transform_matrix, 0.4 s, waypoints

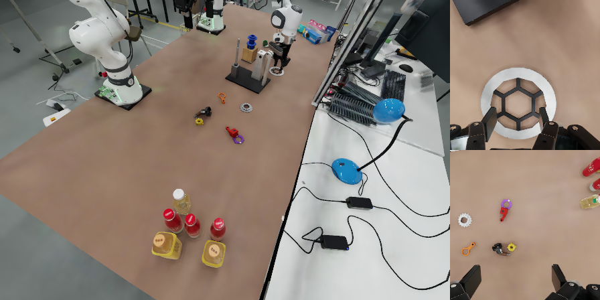R 517 -570 532, 7 -2 -100, -11 -99 1, 90. L 669 207 32, 0 0 -100, -85 53 0, 58. Camera 834 -1081 767, -20 53 -83, 89 44 6
right matrix: 0.992 -0.111 0.066 0.517 -0.110 -0.994 -0.022 -0.570 0.068 0.015 -0.998 0.532; gripper: 0.090
left matrix: -0.526 -0.851 0.000 0.669 -0.851 0.526 0.000 0.207 0.000 0.000 -1.000 0.032; gripper: 0.058

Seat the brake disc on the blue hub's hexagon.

left matrix: -0.529 -0.849 -0.002 0.669 -0.849 0.529 0.000 0.205 0.001 0.002 -1.000 0.027; gripper: 0.057
